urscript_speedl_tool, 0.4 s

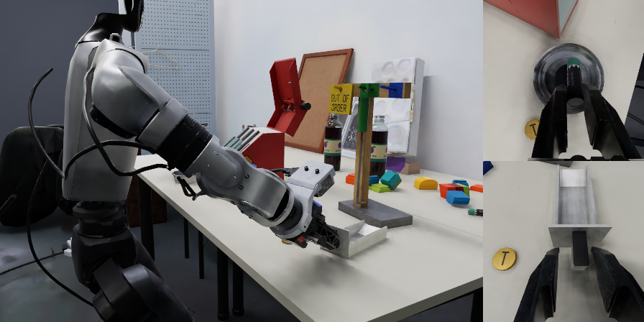R 127 231 552, 61 58 54, 66 1 -75, 31. L -168 211 1047, 34 85 -41, -75 -2 -66, 14. Camera 259, 0 19 98, 100 1 0

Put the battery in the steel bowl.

speedl(in_tool([-0.002, 0.000, -0.001, -0.01, 0.00, 0.00]), a=5) # right
rq_move(169) # right
speedl(in_tool([-0.001, -0.002, 0.000, -0.03, 0.00, 0.01]), a=5) # left
rq_move(255) # left
